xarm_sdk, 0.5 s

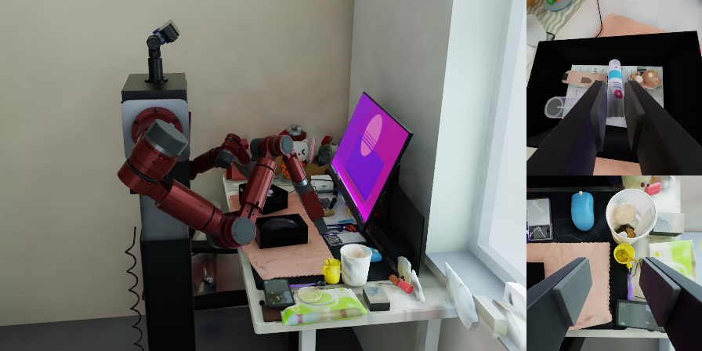R 459 -297 175, 40 0 -91, 1 -100 0, 45. L 367 272 82, 44 37 -82, 50 -86 -12, 15. Camera 79 -1767 882, 13 93 -34, 99 -14 0
right.set_servo_cartesian([459.1, -297.1, 175.1, 179.9, -23.8, 0.4])
right.set_gripper_position(493)
left.set_servo_cartesian([367.1, 271.7, 82.2, -171.5, -34.2, 25.6])
left.set_gripper_position(164)

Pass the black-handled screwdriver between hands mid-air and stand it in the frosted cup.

right.set_servo_cartesian([459.1, -296.8, 175.2, 179.9, -23.9, 0.4])
right.set_gripper_position(484)
left.set_servo_cartesian([365.7, 270.7, 84.5, -171.2, -33.7, 25.5])
left.set_gripper_position(328)
